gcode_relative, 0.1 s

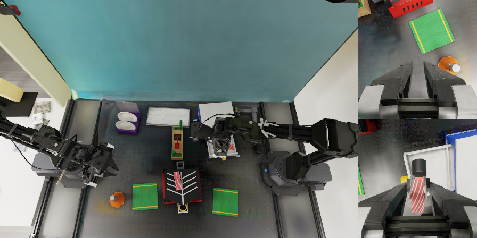R 81 -141 188, 7 5 -100, 100 -4 6, 28. L -59 251 213, -15 -55 -82, -97 26 0, 14. Camera -232 8 1034, 44 1 -90, 4 -100 1

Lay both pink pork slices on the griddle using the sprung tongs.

T1 G91 G1 X-13.3 Y7.0 Z2.5 A-0.6 B0.0 C4.9 S0.0
T2 G91 G1 X0.0 Y0.0 Z0.0 A0.0 B0.0 C0.0 S15.2
